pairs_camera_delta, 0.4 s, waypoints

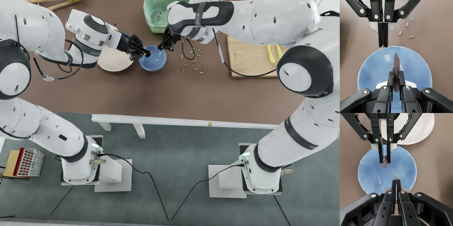R -40 -299 997, -56 29 77, -2 -94 34, 4. L -104 -272 1005, 76 21 61, 4 93 -37, 11. Camera 923, 0 -37 -93

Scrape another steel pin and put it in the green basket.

R: position x=+39 y=-48 z=+16 rotation rx=+2.6 ry=+2.7 rz=-1.6 grip=-3 | L: grip=-11
